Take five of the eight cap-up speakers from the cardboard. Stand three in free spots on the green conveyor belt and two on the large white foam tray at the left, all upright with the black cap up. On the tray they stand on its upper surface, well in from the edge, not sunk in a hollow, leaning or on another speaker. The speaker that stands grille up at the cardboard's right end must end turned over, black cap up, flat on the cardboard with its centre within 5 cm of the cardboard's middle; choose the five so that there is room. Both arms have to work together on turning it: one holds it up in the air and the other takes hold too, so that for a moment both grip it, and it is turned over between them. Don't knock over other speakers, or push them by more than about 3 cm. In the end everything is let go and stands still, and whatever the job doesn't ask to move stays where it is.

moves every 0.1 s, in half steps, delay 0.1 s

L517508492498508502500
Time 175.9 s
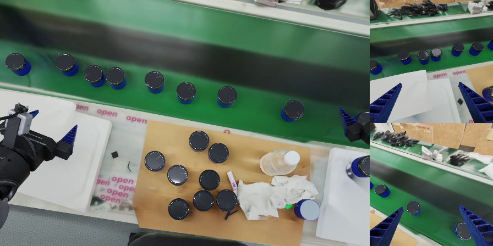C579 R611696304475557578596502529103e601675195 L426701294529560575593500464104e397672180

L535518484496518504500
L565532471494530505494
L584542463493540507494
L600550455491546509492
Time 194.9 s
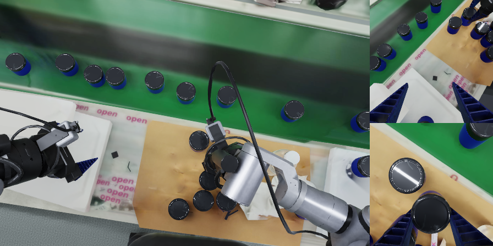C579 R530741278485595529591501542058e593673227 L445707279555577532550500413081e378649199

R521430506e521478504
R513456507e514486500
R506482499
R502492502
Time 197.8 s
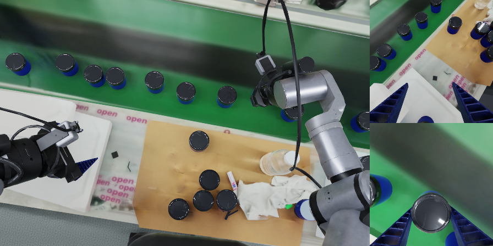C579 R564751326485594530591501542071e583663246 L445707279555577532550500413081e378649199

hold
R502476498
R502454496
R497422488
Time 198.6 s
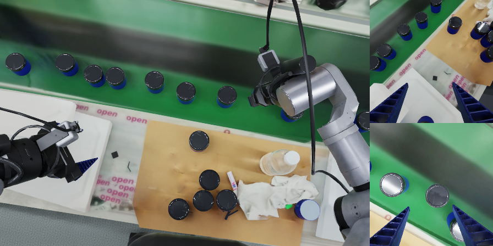C579 R559732320486594533592500538080e593660241 L445707279555577532550500413081e378649199

R391484423508508503500
R393488419511510505500e481552470
R392490417513512505500e467560469
R398494412515518506500
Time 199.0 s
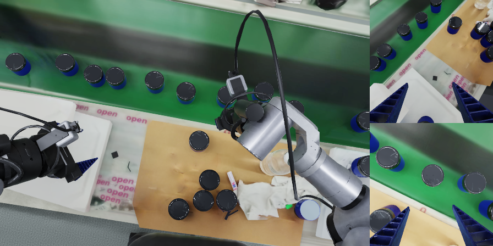C579 R537730304488591540595499530080e591668235 L445707279555577532550500413081e378649199

R400496412517520506500
R419502418515520506500
R432502429515518506500
R459510454510512503500
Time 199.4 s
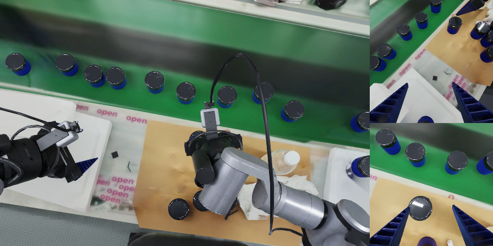C579 R520729289493584553599500514080e582679229 L445707279555577532550500413081e378649199

R473516473504506502500
R493510491
R498506496
hold
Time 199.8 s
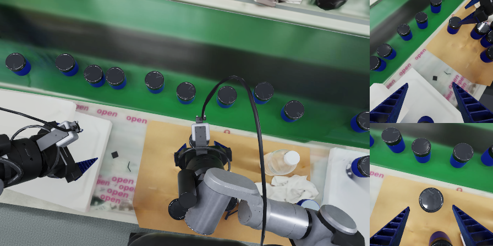C579 R515731284494582556600501509080e577683226 L445707279555577532550500413081e378649199

hold
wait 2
R500516504
R499534508
R501552510
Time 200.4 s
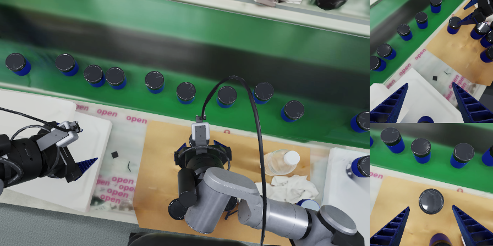C579 R515733285494582557600501509080e577683225 L445707279555577532550500413081e378649199

R502560514
R501554512
R501546508
R501532506
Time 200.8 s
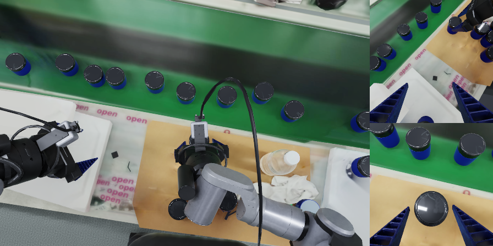C579 R515743288494582557600501509080e577684224 L445707279555577532550500413081e378649199

R502522504
R500508502500500500463
R500502498500500500463
R500500498500500500477
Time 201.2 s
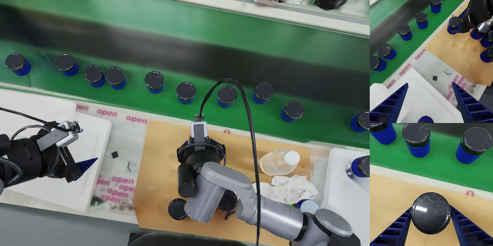C579 R515747288494582557600501509063e576685223 L445707279555577532550500413081e378649199

R500500500500500500486
R500500500500500500486
R500500500500500500486
R502476504
R503450508
R506422534
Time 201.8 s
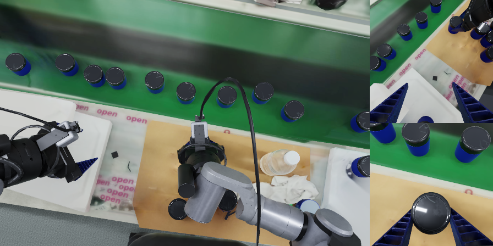C579 R515745288495583556600501509058e576684224 L445707279555577532550500413081e378649199

R507410549
R509428547e497486528
R506454534e496492517
R502480514
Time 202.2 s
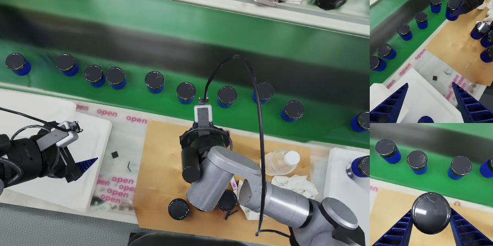C579 R517731295495582556600500509058e576681230 L445707279555577532550500413081e378649199

R499490508
R498496502
R498496502
R498496502
R498496502
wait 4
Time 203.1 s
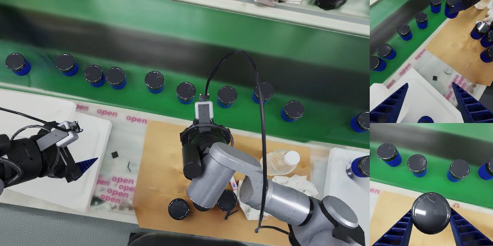C579 R517729297494582557600501509058e576680232 L445707279555577532550500413081e378649199

R498500522
R499500544
R503498582
R503500606
R511498623
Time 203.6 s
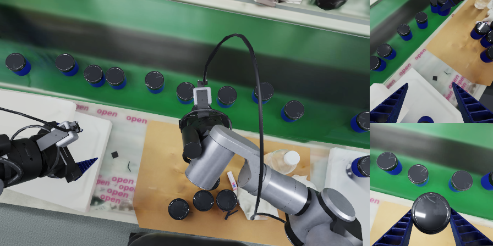C579 R516729308493582556600501510058e573677237 L445707279555577532550500413081e378649199

R516502627
R539508622
R560516610
R571546581
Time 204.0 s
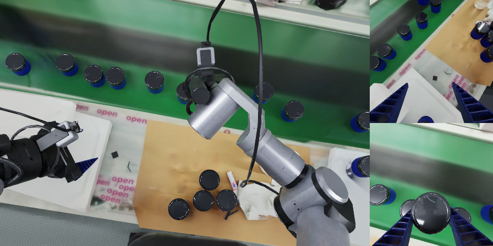C579 R520729333493582557599501510058e567670247 L445707279555577532550500413081e378649199

R569570557
R537584530
R506578521
R493558509
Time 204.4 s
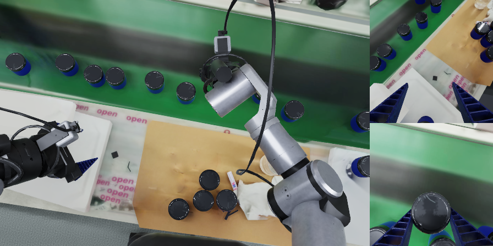C579 R529742344494582557600502509058e562668250 L445707279555577532550500413081e378649199

R506542499
R508528499
R504520500
R504510502
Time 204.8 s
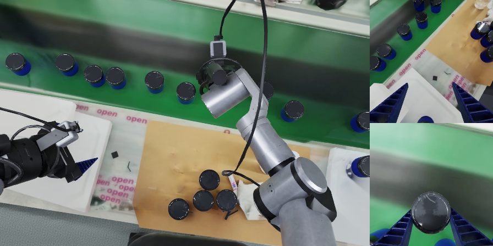C579 R528750345494582557600501509058e556668251 L445707279555577532550500413081e378649199

R504504500
R504502498
R504502498
R504504498
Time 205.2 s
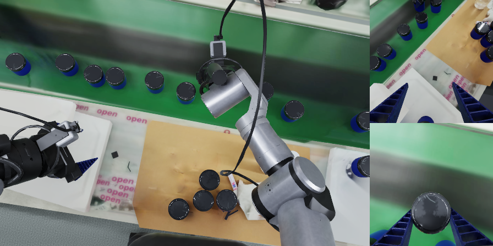C579 R528751345494582557600501509058e555667251 L445707279555577532550500413081e378649199

R504504500
R504502500
R504502498
hold
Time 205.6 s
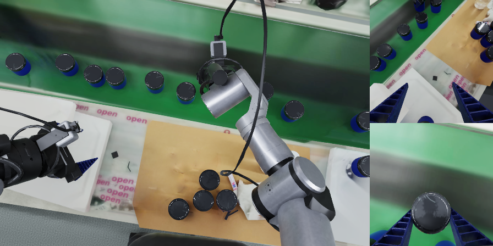C579 R528751345494582557600501509058e555667251 L445707279555577532550500413081e378649199

hold
hold
R500500500500500500524
R500498500500500500524
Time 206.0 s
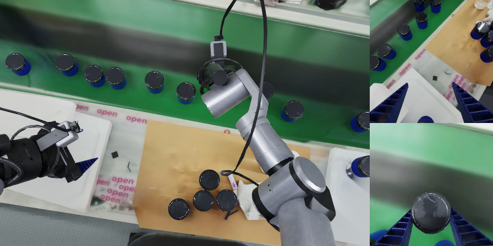C579 R529751345494582557600501509061e555667251 L445707279555577532550500413081e378649199

R500496500500500500517
R498496500
R500476496
R501456492
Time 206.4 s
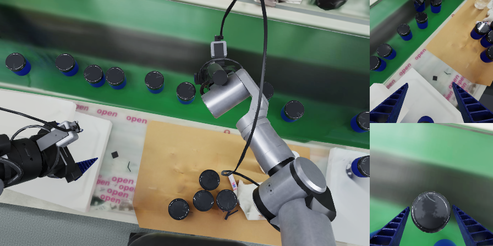C579 R529750345494583556600501508080e557667251 L445707279555577532550500413081e378649199

R505426493
R509406493e561478505
R498432462496498502500e555492492
R482470428492496499500
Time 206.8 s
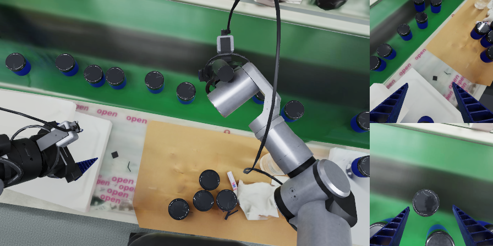C579 R532736341495583555600501508080e567667249 L445707279555577532550500413081e378649199

R463492395490498501500
R456488388492498499500
R456488376492496501500
R468486375492498501500
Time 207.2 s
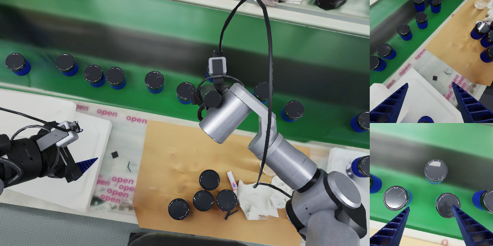C579 R525734320495587549600501508080e574671243 L445707279555577532550500413081e378649199

R480490371490498499500
R482488373490496501500
R490488372492498501500e517528454
R492488372492498499500e515524456
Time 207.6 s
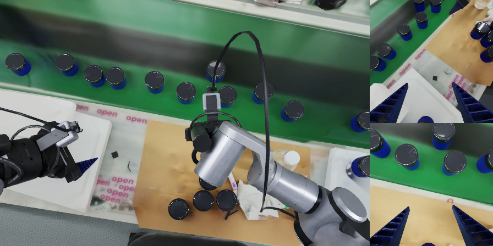C579 R522732293496590543600501508080e578676235 L445707279555577532550500413081e378649199

R494488372490498501500
R499488377492498501500
R501492395492498501500
R498494412492498501500e523484506
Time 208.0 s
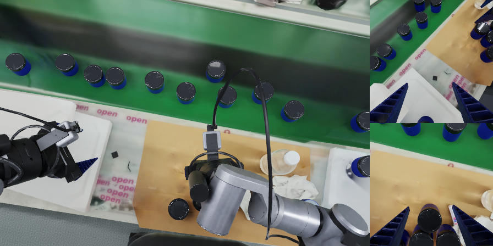C579 R522730268496593537600501508080e581680227 L445707279555577532550500413081e378649199

R500500444e525474523
R501504472
R499504488
R498502496e503494508
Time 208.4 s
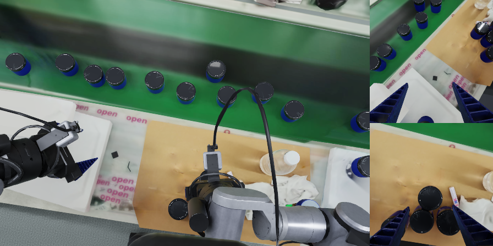C579 R523730257496594534600501508080e585678227 L445707279555577532550500413081e378649199

Re501494510
hold
hold
hold
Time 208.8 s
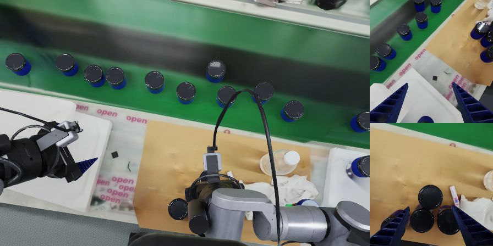C579 R522731257496594534600501508080e585678228 L445707279555577532550500413081e378649199

R498516504
R499534506
R505554506
R503564506e508494501
R504558504e505494506
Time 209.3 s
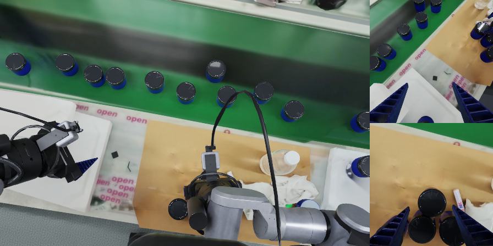C579 R522738258495594534600502509080e586678226 L445707279555577532550500413081e378649199

R505546508
R503532506
R502522502
R500510500498500500463
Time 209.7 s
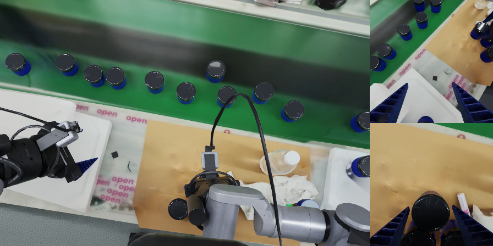C579 R522747259496594534600501508080e587677226 L445707279555577532550500413081e378649199

R500504498498500500463
R500502500500500500476
R500500500500500500486
R500500500500500500486
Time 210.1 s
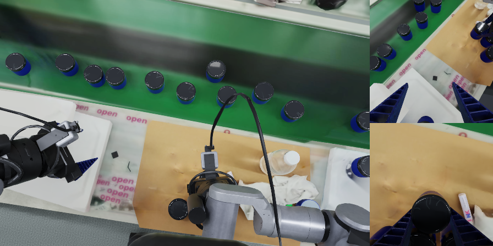C579 R522747259496594534600501509058e587677227 L445707279555577532550500413081e378649199

R500500500500500500486
R504476502
R509450505
R520424522
R533412531
R531432529e532450533
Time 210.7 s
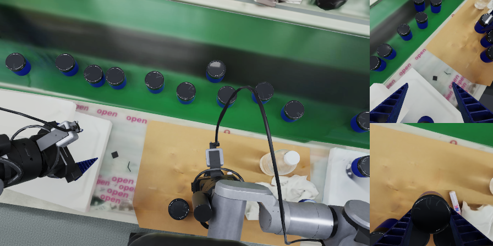C579 R526737261496595532600501509058e590674229 L445707279555577532550500413081e378649199

R518456520e523456530
R509478509
R500492504
hold
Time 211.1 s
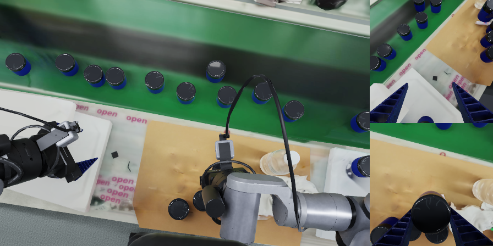C579 R530729264496594533600501509058e594667233 L445707279555577532550500413081e378649199

hold
R500496522
R503492544
R509488582502504500490
R513486603502506500490e492462541
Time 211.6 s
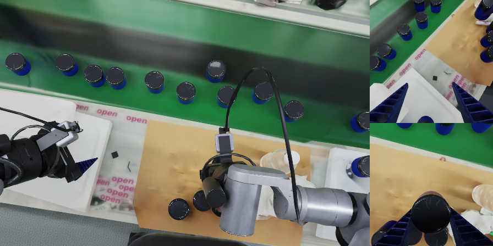C579 R530729269496594533600502509058e594665235 L445707279555577532550500413081e378649199

R519482621502508500490e491460543
R526482628502506498490
R532484629502508500490
R536486625502508500490
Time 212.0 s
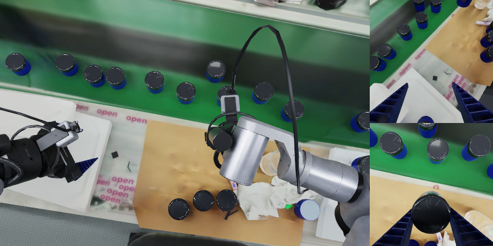C579 R534726293497594533600501506058e591658243 L445707279555577532550500413081e378649199

R549488619502508500490
R557490615500506500490
R578496604500508500490
R587498595502508500490e484490516
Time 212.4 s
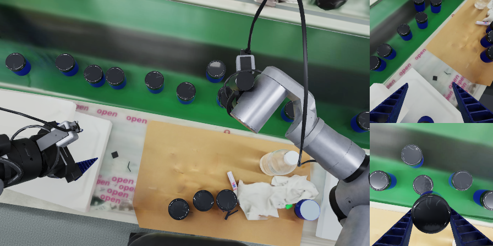C579 R544724317498594534600501503058e588653249 L445707279555577532550500413081e378649199

R604504573500508500490e497494506
R611508556500508502490
R624516535500510500490
R625520521500508500490
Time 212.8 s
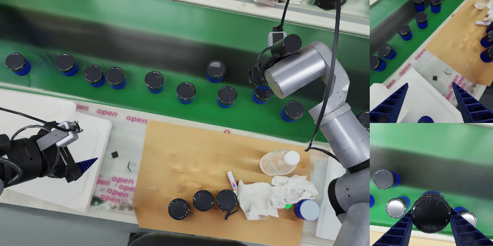C579 R565726331499594534600501500058e588651250 L445707279555577532550500413081e378649199

R625528499500508500490
R625534484500508500490
R617542469498506500490
R614542459500508500490
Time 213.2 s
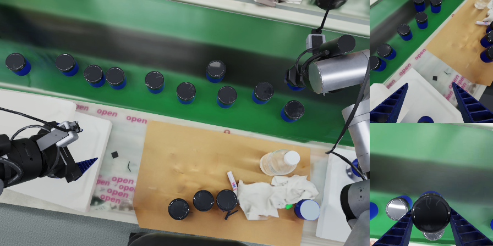C579 R590732330500594534600501496058e594651245 L445707279555577532550500413081e378649199

R605544446500508500490
R598546439500506500490
R569552452
R545558467e494530485
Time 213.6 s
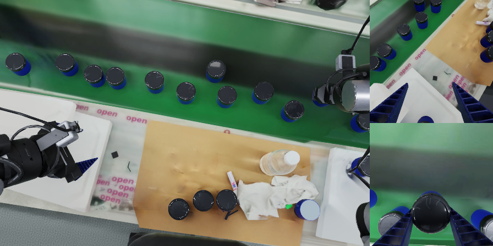C579 R610741320502594534600501493058e600654238 L445707279555577532550500413081e378649199

R517546486e482528500
R505534493
R502520502
R500516502
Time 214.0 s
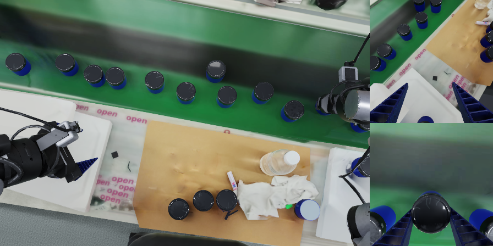C579 R614750317501594534600501492058e599658236 L445707279555577532550500413081e378649199

R500506502
hold
hold
hold
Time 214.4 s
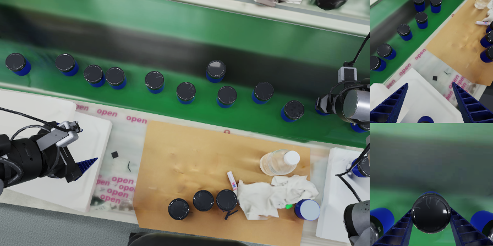C579 R615751317502594534600501492058e597659237 L445707279555577532550500413081e378649199

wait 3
R500502498498502500524
R500500498498502500524
R500498500500500500517
R500494504
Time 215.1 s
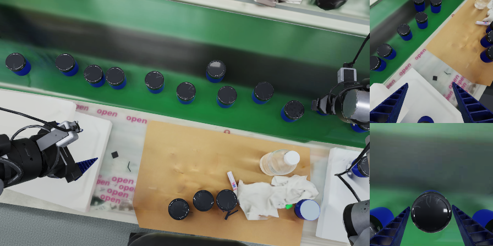C579 R614751317502594534600502491079e598659237 L445707279555577532550500413081e378649199

R500476500
R500458496
R500430486
R500408478500496500500
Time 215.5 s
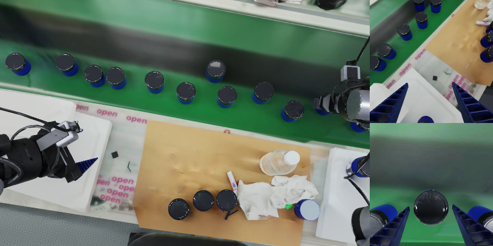C579 R614745316502594534600501491080e602656233 L445707279555577532550500413081e378649199

R502422441500474500500
R500448407502456500500
R507472381498452498500
R501472383500452500500
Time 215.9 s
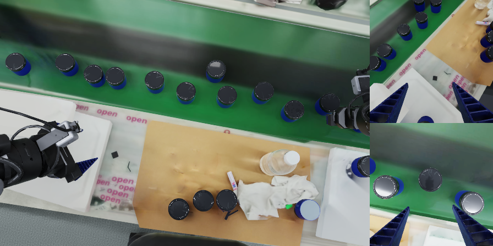C579 R615731302495594534599501512080e615647218 L445707279555577532550500413081e378649199

R501472381500454500500
R501476377498454498500e524428407
R489480378498454498500e513422418
R479478382500454500500
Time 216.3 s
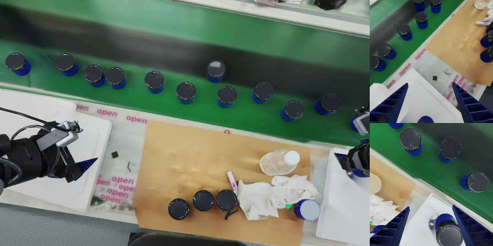C579 R615725277484594530588501547080e622632198 L445707279555577532550500413081e378649199

R459492386498452500500
R446506387496452498500
R436514394498454500500
R437516404500456500500e488524423
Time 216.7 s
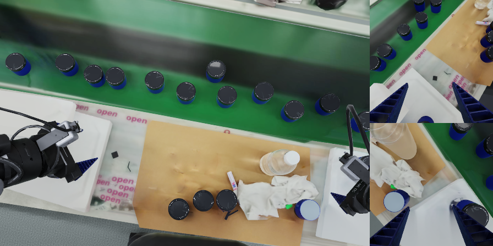C579 R606724254475594522566500575080e621618186 L445707279555577532550500413081e378649199

R445516421500464502500
R453514439500472502500
R472514463500482500500
R482516480498488500500
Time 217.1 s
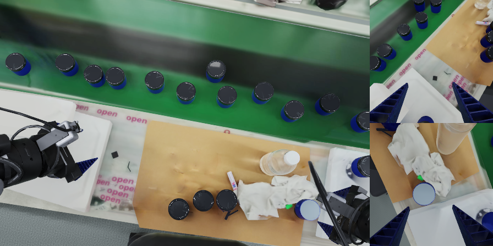C579 R596728239470594515546501589080e619621175 L445707279555577532550500413081e378649199

R495510492500494500500
hold
hold
hold
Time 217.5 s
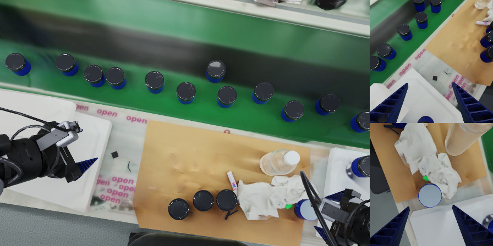C579 R594729237469594514542501591080e619622175 L445707279555577532550500413081e378649199

hold
R496518502
R490536503
R486552500
R486560500
